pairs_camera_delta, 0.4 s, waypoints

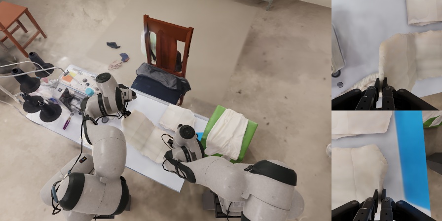R 62 234 1200, -9 40 91, 83 54 -16, 9. L -238 28 1174, 10 49 87, 79 49 -36, 9. Camera 1288, -2 -46 -89

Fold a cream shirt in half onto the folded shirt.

R: position x=-8 y=-21 z=-15 rotation rx=+0.2 ry=+0.0 rz=+0.0 grip=-9 | L: position x=+4 y=-27 z=-53 rotation rx=-0.2 ry=-2.8 rz=-0.3 grip=-9
